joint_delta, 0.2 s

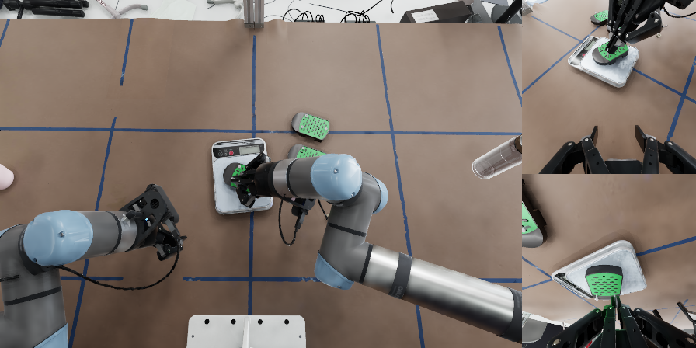R joints 25 -55 82 -35 100 193, 427 29 76, 23 61 -76, -93 36 0, 6. L joints -18 -102 -109 -124 -92 -24, 319 175 55, 21 -31 -93, -82 -57 0, 71. Camera 192 -21 786, 33 -1 -94, 0 -100 1

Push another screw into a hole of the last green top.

R499501494505499500494
